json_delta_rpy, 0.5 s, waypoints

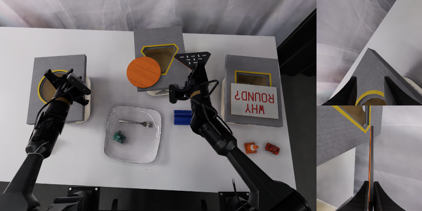R 460 -110 249, 89 -1 -46, 46 5 89, 5. L 438 320 218, 88 5 -46, -37 -54 -76, 32. Camera 148 3 859, 29 2 -96, 4 -100 -1

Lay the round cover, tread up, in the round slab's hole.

{"right": {"position": {"x": 0.0, "y": 0.2, "z": -0.2}, "rotation": {"roll": 0.1, "pitch": 0.0, "yaw": 0.1}, "grip": 0.00}, "left": {"position": {"x": -0.8, "y": -80.2, "z": -16.1}, "rotation": {"roll": 18.9, "pitch": -5.7, "yaw": -34.5}, "grip": 0.31}}
